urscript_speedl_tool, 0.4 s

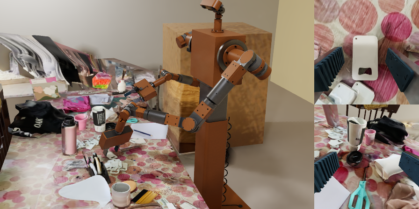R -175 738 2127, -86 39 -33, -45 -25 86, 88. L -242 871 1677, -31 86 39, 79 1 61, 58. Camera 904, 0 34 94, 100 0 0

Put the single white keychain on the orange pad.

speedl(in_tool([0.000, 0.000, 0.000, 0.00, 0.00, 0.00]), a=5) # right
rq_move(0) # right
speedl(in_tool([-0.004, -0.001, 0.014, 0.00, 0.00, 0.00]), a=5) # left
rq_move(86) # left
